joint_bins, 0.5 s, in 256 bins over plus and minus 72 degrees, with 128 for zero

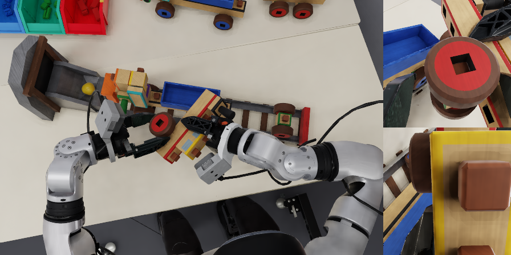R joints -73 -55 57 -36 -11 31 37, 294 38 182, 52 71 -48, 29 38 88, 31. L joints -46 62 -11 6 -64 52 -63, 299 101 182, 20 -95 -24, -85 -29 44, 64. Camera 138 62 822, 23 -4 -97, -17 -98 0

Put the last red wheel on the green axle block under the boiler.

126 124 122 127 136 134 134 0 131 140 129 138 132 122 108 199
